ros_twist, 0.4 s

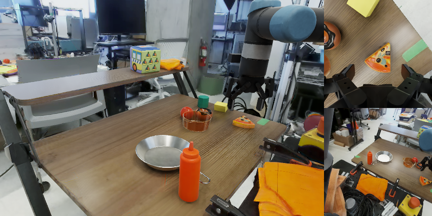R 478 -253 58, 0 0 -100, -65 -76 0, 85. Camera 245 400 302, 62 -70 -37, -74 -67 4

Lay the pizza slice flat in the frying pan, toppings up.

twist: {linear: {x: 0.006, y: -0.001, z: -0.067}, angular: {x: 0.00, y: 0.00, z: 0.06}}
gripper: {position: 0.079}
